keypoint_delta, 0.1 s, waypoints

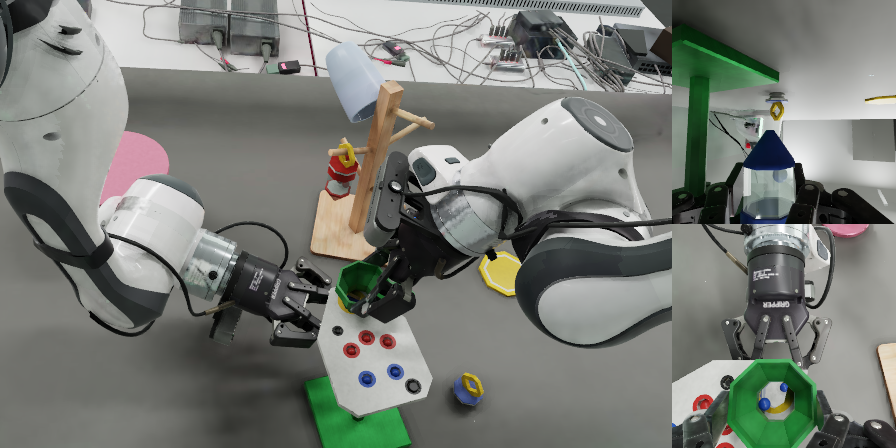R 122 584 398, -42 90 8, 20 1 98, 68. L 108 672 399, 95 24 -20, 20 3 98, 40. Camera 787, 11 75 65, 99 -14 0

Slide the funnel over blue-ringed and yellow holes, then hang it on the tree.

R491500505509500540493500462 L500499499491500462507502539
